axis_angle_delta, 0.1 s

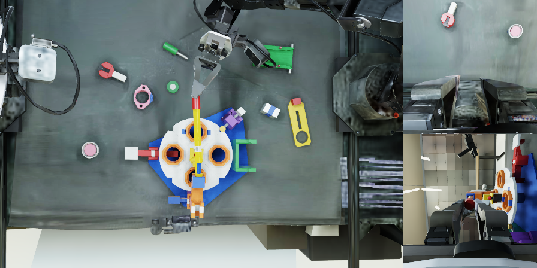R -18 -29 156, -95 31 1, -1 -1 -100, 16. L -7 287 241, 0 -8 -100, -100 0 0, 26. Camera -122 0 852, 3 -6 -100, 0 -100 6

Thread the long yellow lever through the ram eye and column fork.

right position: 2.7 -0.1 -0.1; rotation: 0.00 0.13 -0.99 3.0; gripper: 0.0
left position: 0.0 0.0 0.0; rotation: 0.58 -0.31 -0.75 0.1; gripper: 2.6
